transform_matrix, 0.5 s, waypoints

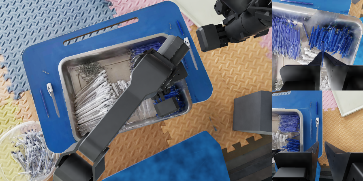R 281 -232 160, 18 12 -98, -8 -99 -14, 13. L 232 -28 87, -1 -15 -99, -100 -2 1, 3. Camera 137 81 761, 16 -7 -98, -38 -92 0
right matrix: 0.981 -0.076 0.178 0.281 -0.099 -0.988 0.122 -0.232 0.167 -0.137 -0.976 0.160; gripper: 0.013
left matrix: 0.020 -1.000 -0.006 0.232 -0.988 -0.019 -0.154 -0.028 0.154 0.009 -0.988 0.087; gripper: 0.003

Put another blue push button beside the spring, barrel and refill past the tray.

right matrix: 0.982 -0.079 0.171 0.281 -0.100 -0.988 0.116 -0.232 0.160 -0.131 -0.978 0.160; gripper: 0.014
left matrix: 0.650 -0.754 0.092 0.385 -0.745 -0.656 -0.120 0.134 0.151 0.009 -0.989 0.084; gripper: 0.000
